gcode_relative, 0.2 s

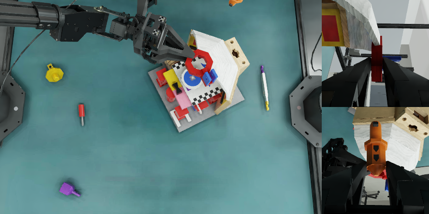R 193 -164 292, -32 31 -90, -49 -86 -13, 22. L 81 -56 217, -35 -94 -2, 0 -3 100, 12. Camera -158 14 784, 21 -3 -98, 0 -100 3

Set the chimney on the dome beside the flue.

T1 G91 G1 X0.0 Y0.0 Z0.0 A0.0 B0.0 C0.0 S0.0
T2 G91 G1 X0.3 Y0.0 Z0.0 A0.0 B0.2 C-0.1 S0.0
